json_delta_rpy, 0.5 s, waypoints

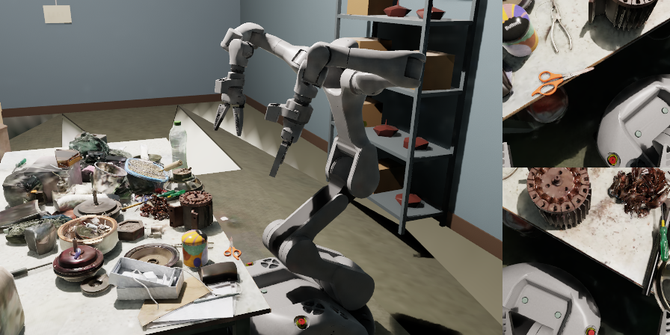R 288 -162 317, 24 10 -97, 39 -92 0, 119. L 289 268 300, 24 -20 -95, -63 -77 0, 119. Base. Camera 1031 1615 859, -41 -85 -34, -90 43 0

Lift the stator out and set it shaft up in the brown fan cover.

{"right": {"position": {"x": 0.0, "y": 0.1, "z": 0.0}}, "left": {"position": {"x": 0.2, "y": -0.3, "z": 0.2}}, "base": {"forward": 23.8, "left": -7.1, "turn_left": 0.3}}
